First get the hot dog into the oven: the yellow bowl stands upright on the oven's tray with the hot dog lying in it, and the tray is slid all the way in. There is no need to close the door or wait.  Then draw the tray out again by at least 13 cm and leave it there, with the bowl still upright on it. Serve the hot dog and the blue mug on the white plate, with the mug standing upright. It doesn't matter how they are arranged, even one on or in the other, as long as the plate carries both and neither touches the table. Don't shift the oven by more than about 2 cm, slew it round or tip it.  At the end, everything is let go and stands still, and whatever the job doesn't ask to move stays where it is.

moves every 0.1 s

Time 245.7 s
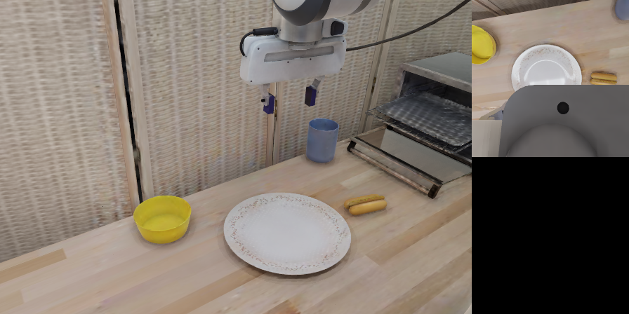C530 R526576428498600502590501543080e595472342

R506506501500495500500
R511513502500490500500
R520521504500483500500
R527528506500478500500
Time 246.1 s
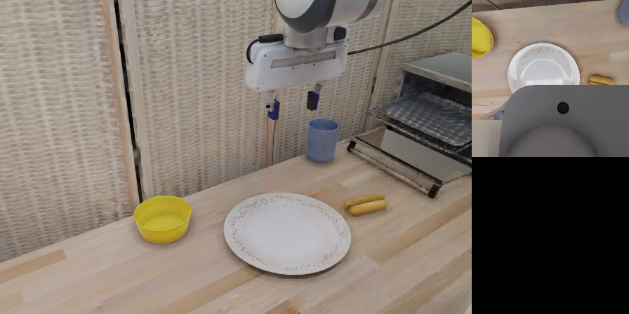C530 R529580428498600502585501552080e595472343

R530531507500475500500
R531531507500474500500
R530530507500473499500
R529529507500472499500
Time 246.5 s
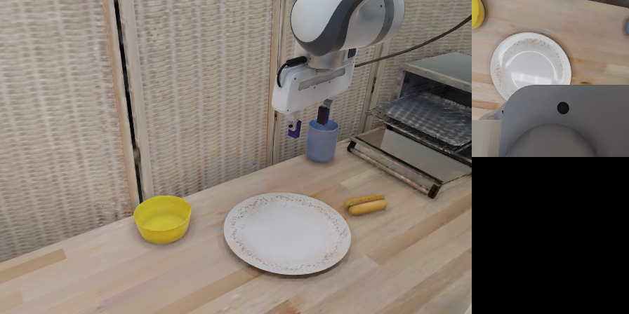C530 R538590430497600500570502572080e595472346

R528528507501472499500
R528527507501472499500
R528527507501472499500
R528527507501472499500
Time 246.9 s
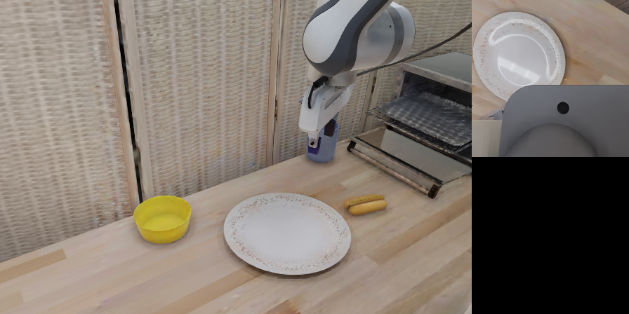C530 R545598431498600500548501588080e593473350

R528527507501472499500
R528527508500472499500
R528527508500472499500
R528527508501472499500
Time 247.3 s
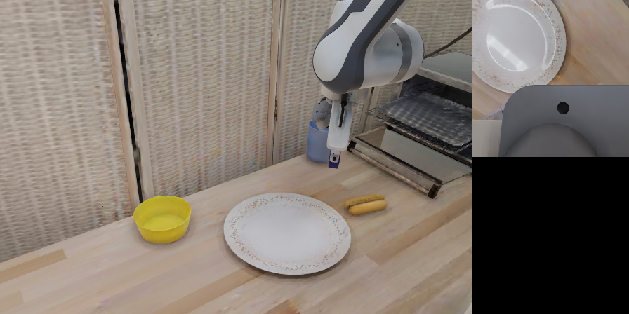C530 R553606433499600499521501598080e591474355

R528527508501473499500
R528528507501473499500
R529530508500473500500
R531532508500473500500
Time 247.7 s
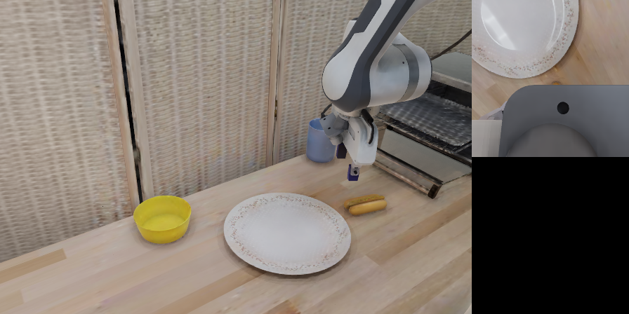C530 R561615435500600500494500600080e588475361

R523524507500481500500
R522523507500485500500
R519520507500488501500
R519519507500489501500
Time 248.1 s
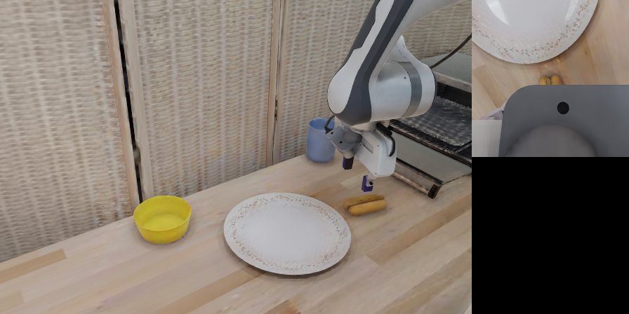C530 R568622436501600499478501598080e585478367

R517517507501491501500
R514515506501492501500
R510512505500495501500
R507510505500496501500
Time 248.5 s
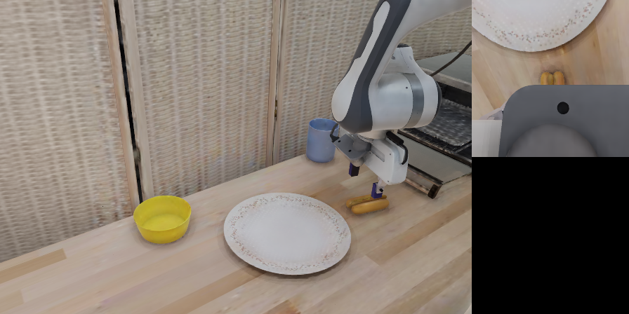C530 R573626436501600499472501596080e584480372

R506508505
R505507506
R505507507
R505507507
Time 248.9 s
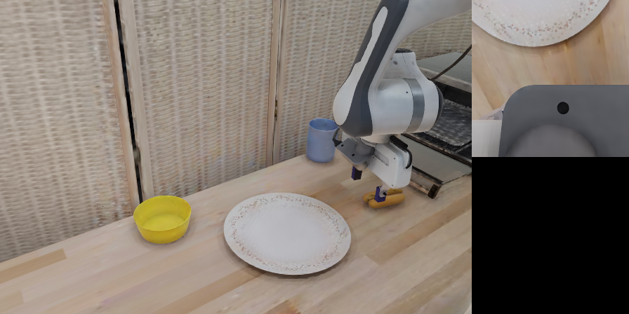C530 R575629436501600499470501595080e584481374

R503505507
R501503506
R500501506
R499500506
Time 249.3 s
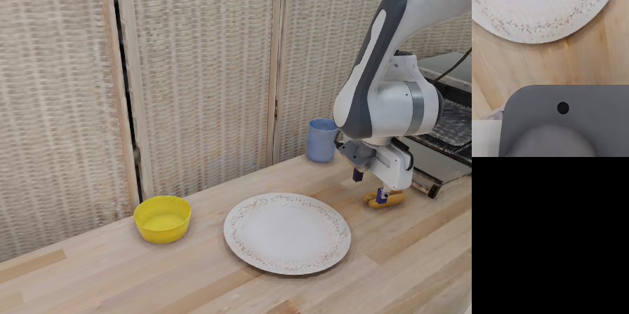C530 R576630437501600499470501595080e583481375

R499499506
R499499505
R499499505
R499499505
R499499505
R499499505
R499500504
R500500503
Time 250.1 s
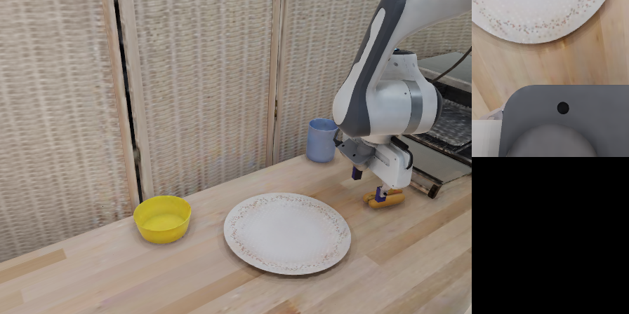C530 R575629438500600500470500595080e584482375

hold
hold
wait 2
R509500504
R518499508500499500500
